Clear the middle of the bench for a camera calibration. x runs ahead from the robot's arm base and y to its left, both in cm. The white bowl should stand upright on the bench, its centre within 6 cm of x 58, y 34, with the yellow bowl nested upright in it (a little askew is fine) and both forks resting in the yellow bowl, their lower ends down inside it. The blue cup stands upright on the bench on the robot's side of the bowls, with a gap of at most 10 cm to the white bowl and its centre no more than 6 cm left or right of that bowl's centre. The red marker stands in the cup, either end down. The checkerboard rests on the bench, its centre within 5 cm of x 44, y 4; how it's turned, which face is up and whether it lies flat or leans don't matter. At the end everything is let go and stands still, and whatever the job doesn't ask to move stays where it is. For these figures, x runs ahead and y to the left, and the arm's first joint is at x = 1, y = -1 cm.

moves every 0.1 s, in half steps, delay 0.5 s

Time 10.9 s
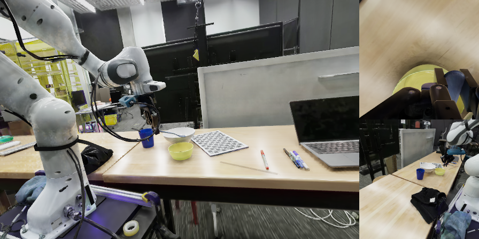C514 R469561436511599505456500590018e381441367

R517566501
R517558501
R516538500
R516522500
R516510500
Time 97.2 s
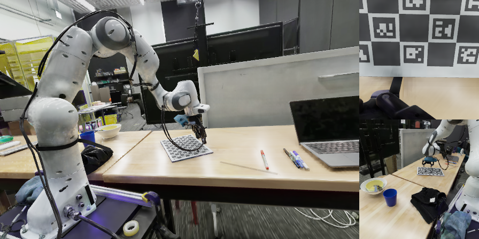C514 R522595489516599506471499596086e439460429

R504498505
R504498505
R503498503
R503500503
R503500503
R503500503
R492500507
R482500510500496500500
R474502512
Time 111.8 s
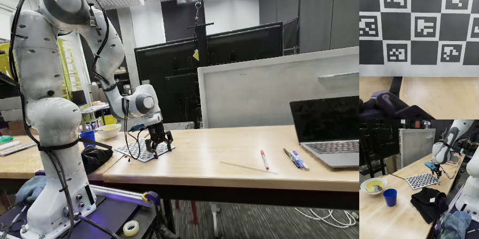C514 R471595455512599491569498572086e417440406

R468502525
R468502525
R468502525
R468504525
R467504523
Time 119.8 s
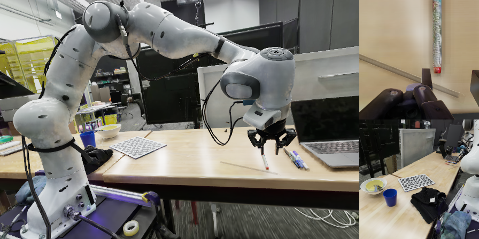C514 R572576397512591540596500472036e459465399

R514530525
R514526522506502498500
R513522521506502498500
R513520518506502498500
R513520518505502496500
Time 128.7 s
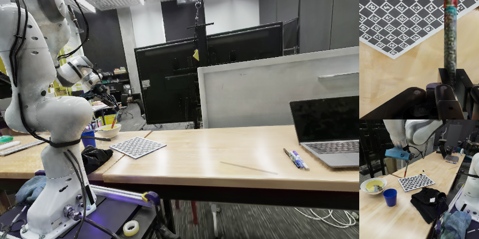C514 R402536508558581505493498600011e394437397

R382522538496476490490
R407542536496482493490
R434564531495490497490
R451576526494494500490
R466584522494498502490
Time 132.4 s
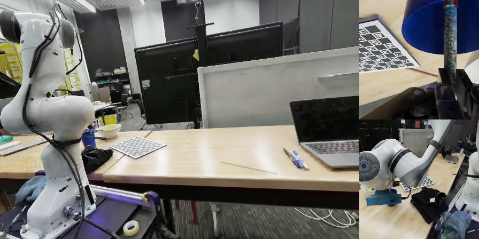C514 R358561516566569531458500591012e384446425

hold
hold
hold
hold
hold
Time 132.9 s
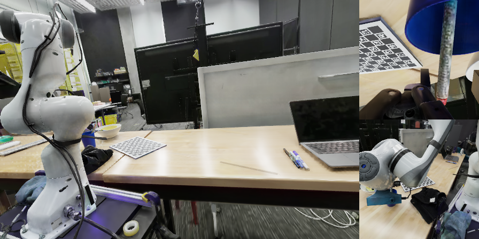C514 R359561516566569530458500591043e384446425

hold
hold
hold
hold
hold
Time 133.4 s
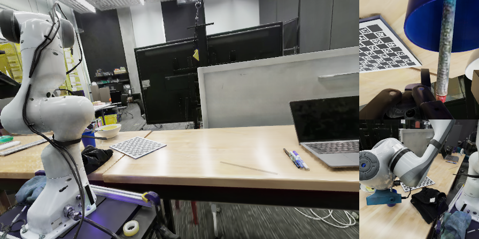C514 R359561516566569530458500591042e384445424

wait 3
R487482498
R478464493
R464430486
R453400482
R457384484500500497520
R467378486499502496520
R481388493499502496535
R492396497499502496526
R497420500497502497524
R498438501497502497515
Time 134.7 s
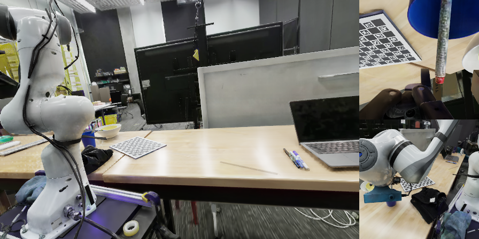C514 R354550513564570531458499591045e384443418

R497462500497502497506
R497480500
R497492500
R496496501
R496496501
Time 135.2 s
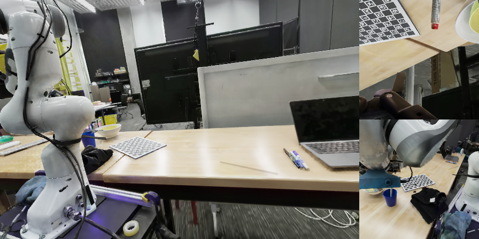C514 R352532512565569532457499590088e385440410

R494498502
R494502505
R497506505
R498506507
R501504504
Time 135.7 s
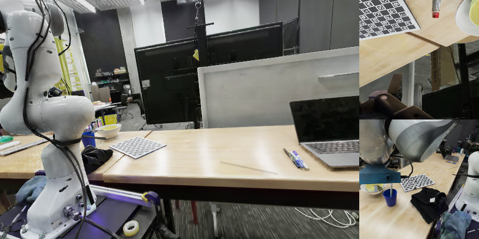C514 R352529512565569531457499590088e385440408

hold
hold
hold
hold
hold
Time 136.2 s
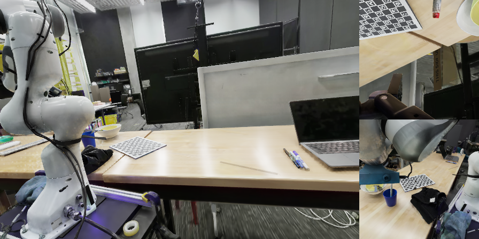C514 R351529512566569530458501591088e385440410

hold
hold
hold
hold
hold
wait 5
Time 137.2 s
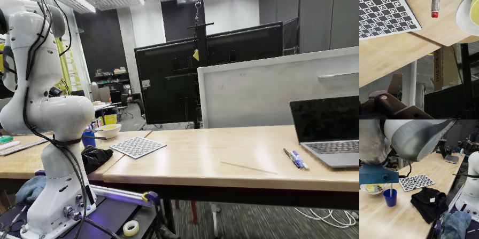C514 R351529513566569530458500591088e385440410

done
